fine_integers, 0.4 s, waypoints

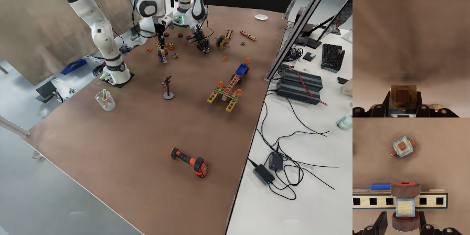R 157 -172 133, 0 1 -100, 72 -69 -1, 46. L 455 75 30, 68 -27 -68, 34 94 -3, 32. Camera 821 -1087 765, -29 48 -83, 87 49 -2
15687,-17208,13255,-28789,-12288,-87,4596,45453,7458,2986,3943,22912,-2072,3187

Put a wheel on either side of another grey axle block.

15686,-17194,13273,-28806,-12273,-86,4581,39149,8143,8094,3775,25051,-1987,4
